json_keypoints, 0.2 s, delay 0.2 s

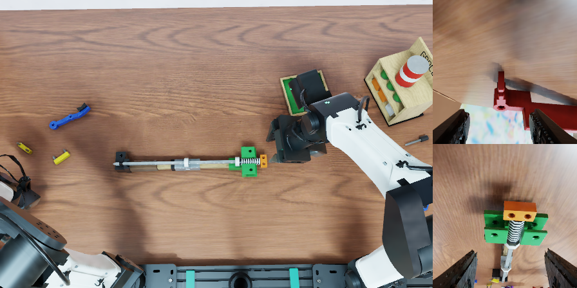R 290 -70 96, -1 46 -89, -99 -9 -3, 50. L 111 577 53, -34 52 -78, -55 -79 -28, 43. Camera 22 31 905, 33 3 -94, 0 -100 -4
{"right": {"points": [291.5, -125.2, 202.3, 324.8, -67.2, 96.7, 255.3, -73.8, 94.3]}, "left": {"points": [152.1, 515.2, 146.9, 93.7, 552.7, 44.1, 128.4, 602.0, 61.6]}}

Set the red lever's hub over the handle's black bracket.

{"right": {"points": [291.5, -125.1, 202.3, 325.3, -67.0, 96.7, 254.6, -73.7, 94.3]}, "left": {"points": [150.1, 517.3, 142.4, 90.8, 554.3, 39.8, 125.8, 604.3, 57.3]}}
